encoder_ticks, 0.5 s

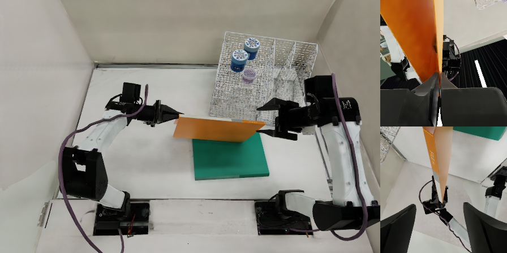R joints 1 68 87 -84 -28 97, 226 -189 309, 36 47 -81, -93 9 -36, 68. L joints -10 86 63 -32 66 -104, 282 80 257, 6 -94 -33, 93 -7 37, 2. Camera -170 42 953, 51 0 -86, -1 -100 -1
2062,2827,3036,1095,1734,3151,68,1930,3022,2768,1679,2799,862,2

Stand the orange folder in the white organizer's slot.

2062,2827,3036,1095,1735,3151,69,1933,3029,2789,1656,2845,864,0
